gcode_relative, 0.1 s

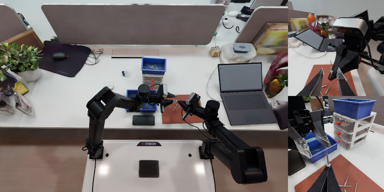R 258 -163 135, 61 75 -25, 77 -63 -1, 2. L 259 -130 170, 0 -100 -2, -100 0 3, 22. Camera -155 44 937, 49 0 -87, 0 -100 0

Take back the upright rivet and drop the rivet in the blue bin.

T1 G91 G1 X7.8 Y6.1 Z4.6 A-0.6 B0.5 C-0.4 S0.0
T2 G91 G1 X-0.2 Y28.5 Z0.6 A0.0 B0.0 C0.0 S22.0
